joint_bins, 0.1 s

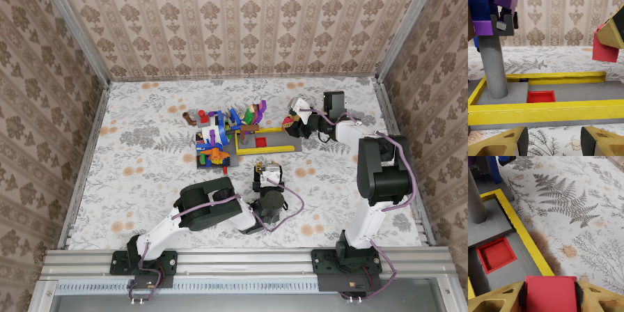R joints 4 107 65 -5 -44 -44, 445 -162 105, 45 71 -54, 88 -47 11, 31. L joints -70 136 62 72 -71 -3, 299 -83 65, 100 -1 -4, -1 -100 2, 35. Camera -158 1 948, 49 3 -87, 0 -100 -3

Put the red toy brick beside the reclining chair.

130 134 137 117 124 117 0 128 128 128 128 128 128 94
